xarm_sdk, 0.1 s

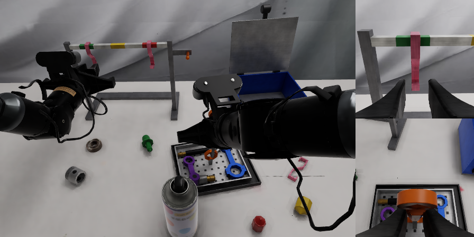R 358 -66 124, 67 13 -73, 17 -99 -2, 16. L 541 233 176, 100 -3 -8, -3 -100 0, 25. Camera 16 -12 480, 73 4 -68, 1 -100 -5
right.set_servo_cartesian([358.2, -66.1, 124.4, -178.1, -42.9, 8.3])
right.set_gripper_position(134)
left.set_servo_cartesian([541.0, 233.3, 175.8, -178.3, -85.3, -3.6])
left.set_gripper_position(211)

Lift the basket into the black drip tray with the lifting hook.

right.set_servo_cartesian([357.1, -68.8, 113.5, -178.9, -42.6, 8.6])
right.set_gripper_position(0)
left.set_servo_cartesian([540.9, 233.3, 175.7, -178.0, -85.3, -3.8])
left.set_gripper_position(216)
